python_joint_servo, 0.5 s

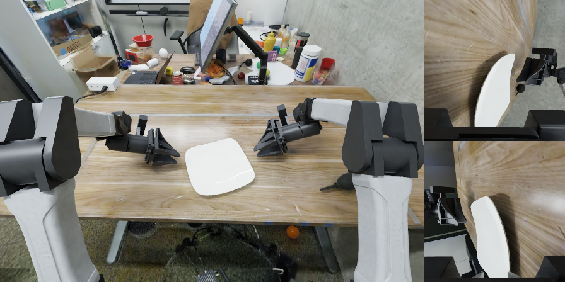R joints -3 142 110 -62 -65 -6, 421 -121 58, 2 91 -42, 2 -42 -91, 32. L joints 9 125 81 -37 64 -12, 389 155 61, 21 -88 -43, 13 -41 90, 32. Camera 13 24 542, 69 2 -73, 2 -100 -1
right.servo_j([-0.049, 2.471, 1.920, -1.086, -1.131, -0.102])
right.gripper.move(0.032)
left.servo_j([0.164, 2.190, 1.418, -0.651, 1.123, -0.203])
left.gripper.move(0.032)

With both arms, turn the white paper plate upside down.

right.servo_j([-0.037, 2.499, 1.884, -1.006, -1.131, -0.088])
left.servo_j([0.157, 2.233, 1.384, -0.564, 1.127, -0.203])
left.gripper.move(0.031)
